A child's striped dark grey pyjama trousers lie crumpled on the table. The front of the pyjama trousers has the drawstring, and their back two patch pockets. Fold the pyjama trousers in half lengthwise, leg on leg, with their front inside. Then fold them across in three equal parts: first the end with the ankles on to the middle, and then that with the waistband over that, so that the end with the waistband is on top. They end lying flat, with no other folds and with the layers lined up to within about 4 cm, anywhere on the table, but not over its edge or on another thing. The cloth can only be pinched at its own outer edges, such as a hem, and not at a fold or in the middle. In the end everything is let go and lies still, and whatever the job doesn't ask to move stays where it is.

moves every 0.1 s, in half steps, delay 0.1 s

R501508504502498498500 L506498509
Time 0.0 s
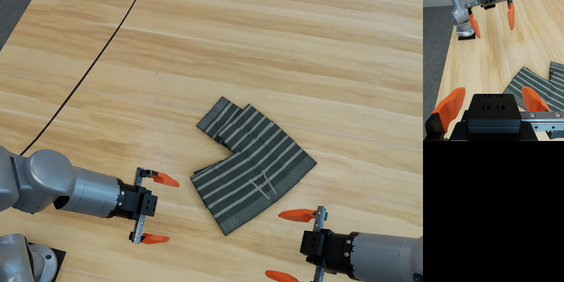C567 R526662271429567521469496405091 L482673286565576499518486597091

R499514508503498493500 L514496520498496500500
R500518510501498492500 L516498526
R497516507501496492500 L514498524498496502500
R499516508503496493488 L514498524498496502489
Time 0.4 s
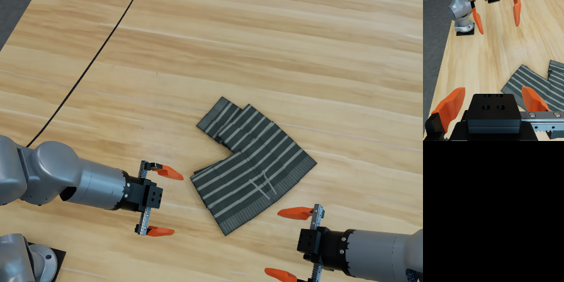C567 R526664272432570520470498405091 L484672290565576500516487598091

R499518508503496493488 L516498526498496502489
R499520508503498491493 L516500526498496502493
R499520508503498491500 L518500523500496500500
R497518507503496491500 L516500524500496500500
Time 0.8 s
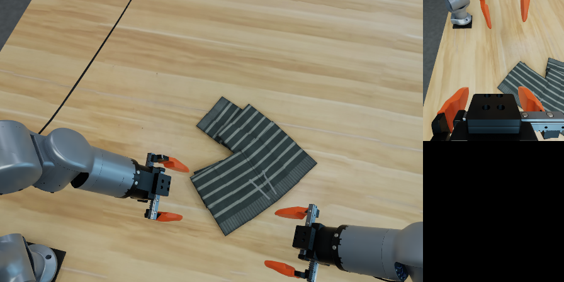C567 R526668274435573521472502404079 L488672295564577501513488598080

R497518507503496491500 L516498526498496500500
R497518507503496491500 L516498526498494502500
R499516506501496494500 L516500522
R499516506501496494492 L516502522498496500492
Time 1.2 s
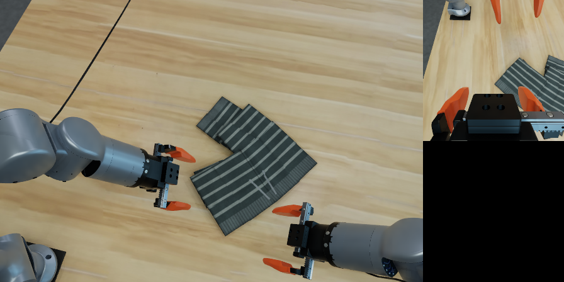C567 R526671275439576520475506403079 L491671300563577503510488599080

R499518506503496491492 L516502524498496500492
R499518506503496491495 L518502525498496502495
R497518507503496491500 L518502523498496502500
R499518506503496491500 L518504525498494500500
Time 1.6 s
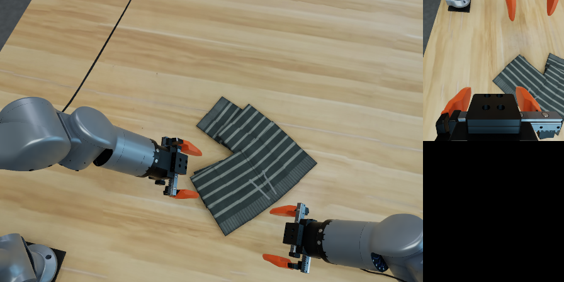C567 R526675277443579520478509403072 L494671304563578504507489599072

R497518505503494493500 L516504526
R497518507503494493500 L518502525500496502500
R499518506501496492500 L518502521498496502500
R499518504501496492492 L517504519498496500492
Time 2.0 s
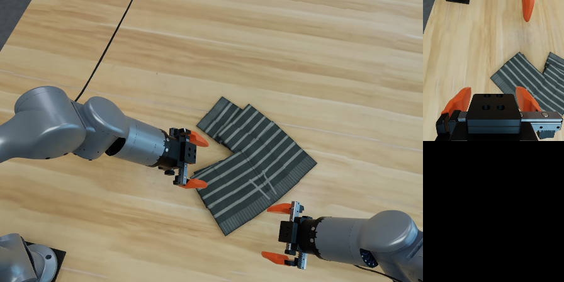C567 R525678278446582520482512402072 L498672309562578505504490599072

R497518507503496491492 L518504521498496500492
R497520507503496491495 L520504523498496500495
R497518505503494493500 L520506523498494502500
R497518505503494493500 L518508521
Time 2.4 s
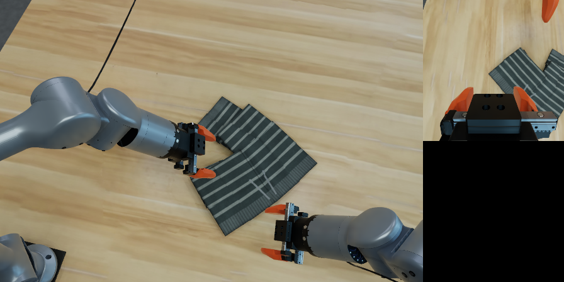C567 R525682279451585520485514402064 L502672313561579506501491600064

R499520504503496491500 L520506521500496500500
R497520505503496491500 L520506523498494500500
R497516505503494493500 L517504519
R497516505503494491492 L515508518498496502492
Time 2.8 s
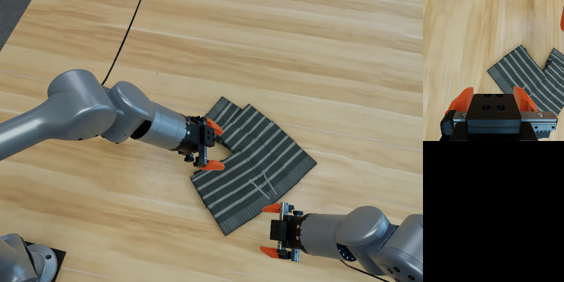C567 R525686280454587520490517402064 L506673317561579508498492600064

R499518504503496491492 L517508519498496502492
R496520503503494491495 L521510519500496502500
R497520505503494491500 L522510521500494500500
R497520505503494491500 L523510518
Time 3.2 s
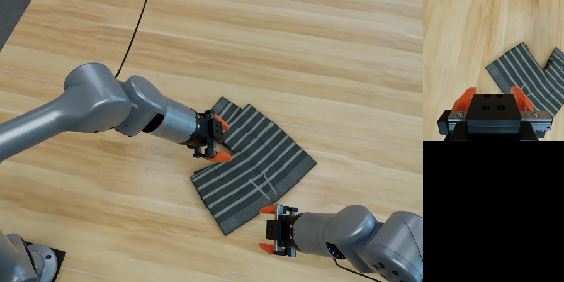C567 R525689281459589520494519402056 L509675321560580509495493600057

R497518505503494491500 L521510519498496500500
R495518505503494491500 L522510521498494502500
R496514503501496494500 L514506514
R496514503501496494492 L516508511500498500492
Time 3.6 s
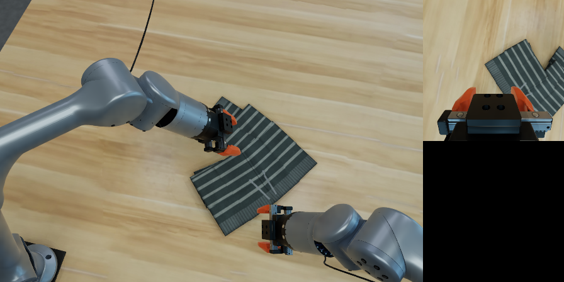C567 R524693282464591520499521402056 L513676325559580511491493599057

R497516505503494493492 L520510513498496500492
R496518503503494491495 L523514514498494500495
R496520503503494491500 L523514514
R494520503503494491500 L523514514500496502500
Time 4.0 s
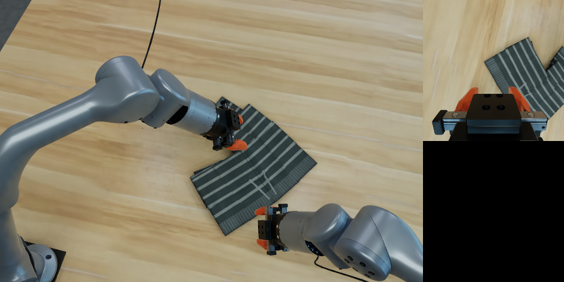C567 R524696283468592521504523403049 L517678328559580512488494599049

R495518505503494491500 L523514514498494502500
R494518503503492491500 L524514512
R498512500501496496500 L515508508
R496512501501496496500 L513510508500496500500
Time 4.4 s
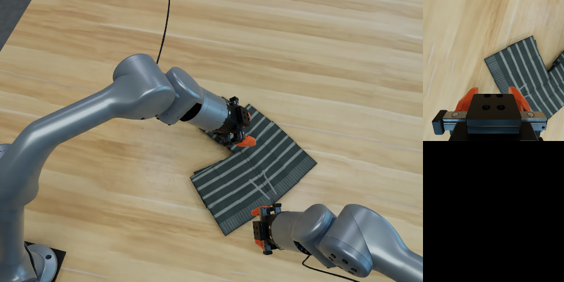C567 R523700284472594521509524403049 L521680331558581513486495599049

R496516503503494493500 L520514509500494500500
R496518503503494491500 L524518508498496500500
R496518503503494491500 L526516508498496500500
R494518503503494491500 L524516510498496500500
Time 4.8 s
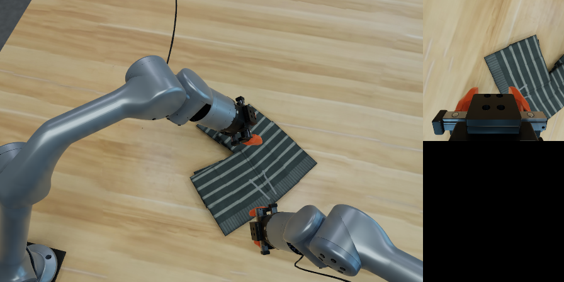C567 R523703285476595522514525404049 L525683333557581514482495598049

R494518503503494491500 L524518508500496502500
R494516503503492491500 L524518510500494502500
R496510503501496496500 L517512503
R496510503501496496500 L515512504498498500500
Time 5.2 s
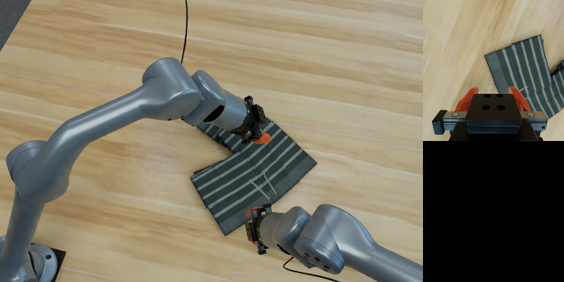C567 R522706285480595522520526406049 L530686335556581516478496598049

R496514503503494493500 L519516505498496500500
R494518503503494491500 L523522504
R494516503503494491500 L523520502500496500500
R494516501503494491500 L523518504500494500500
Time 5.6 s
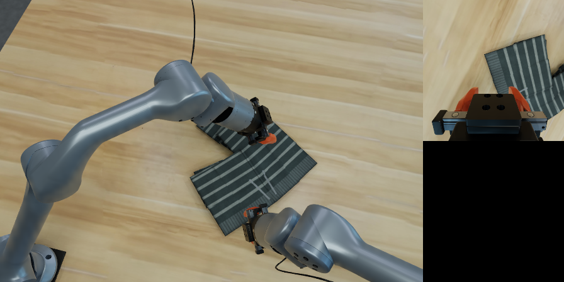C567 R521709286484596523524527407049 L533689336556581517476496597049

R494516501501494492500 L525518504498496500500
R496516501501492492500 L525520504498496500500
R496512503503494495500 L517516503
R496512503503496495500 L518516501500496500500
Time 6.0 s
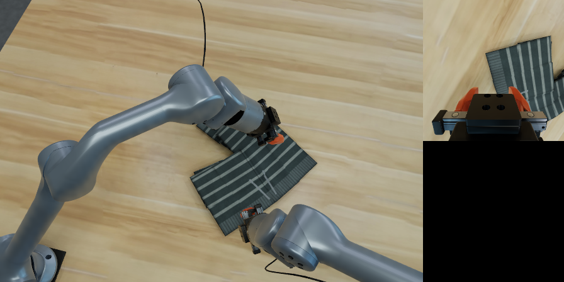C567 R521711287488596524530527408049 L538692337555581518473497596049

R498514500501494494500 L521518503
R496516501501494492500 L524524498500496502500
R494514503503494491500 L522522500498494502500
R494514501503494493500 L524522496
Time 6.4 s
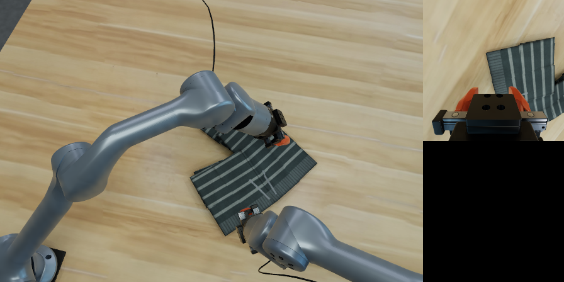C567 R520714287492596525534526410049 L542696337554582520469497595049

R496514501501494494500 L522522500500496500500
R496514501501494492500 L522524500500494500500
R496514503503494493500 L520520499
R494512501503494493500 L520520497500496500500
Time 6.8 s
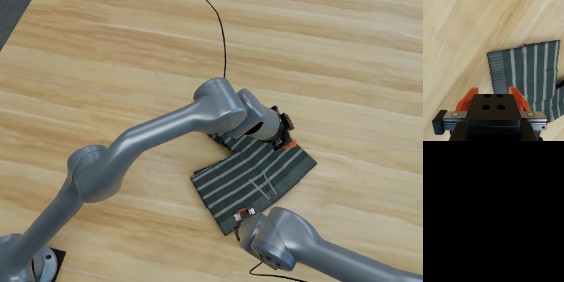C567 R519717288496596526539526412049 L546700337553582521466498594049

R498512500501494494500 L520522497
R496512501501494494500 L521524494498496500500
R496512503503494493500 L520524497
R494514501501494494500 L519524495500496500500
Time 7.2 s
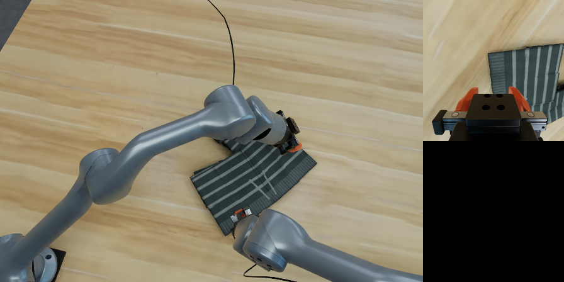C567 R519719288499596528544525414049 L550704337553582522463498593049

R494514501501494494500 L520524497500494500500
R496512501503494493500 L521524494
R496510501501496494500 L519522495498496500500
R496510501501496496500 L517522493
